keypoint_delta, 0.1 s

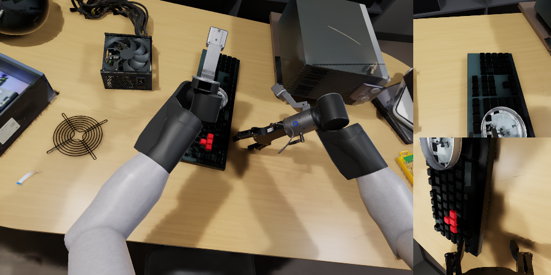R 239 676 338, -62 78 -4, 78 62 -4, 70. L 104 625 484, 12 74 66, 99 -1 -17, 27. Camera 726, 16 88 45, 98 -18 0

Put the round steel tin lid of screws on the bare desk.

R502499501501503500502501500 L499500501495500501504500499
